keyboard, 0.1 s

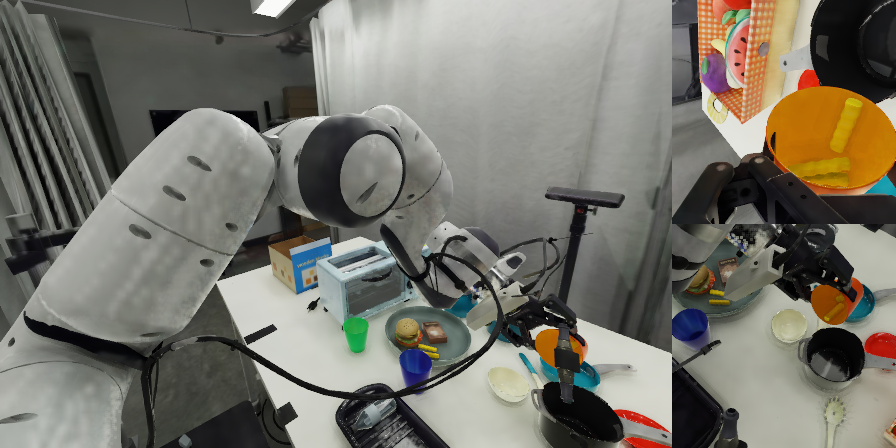R 434 442 456, 62 64 -45, -49 77 41, 73. Camera 602, -2 28 96, 100 8 0

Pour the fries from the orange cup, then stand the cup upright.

> d5 f1 s8 i1 e1 l1 x40
